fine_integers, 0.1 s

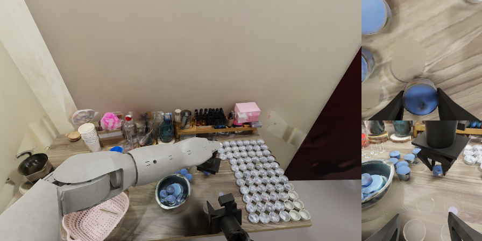R 464 -58 93, 90 25 -36, 27 -96 -1, 54. L 646 -54 21, 17 -7 -98, -35 -94 0, 38. Base. Camera 156 58 748, 76 1 -64, 0 -100 -2
46380,-5751,9261,-24477,-3304,-16724,5412,64629,-5380,2106,30439,-5554,2841,3757,0,0,0

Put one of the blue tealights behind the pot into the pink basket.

45582,-8803,9599,-24634,-3311,-16691,5564,64959,-5156,2974,30388,-5419,3269,3441,0,0,3
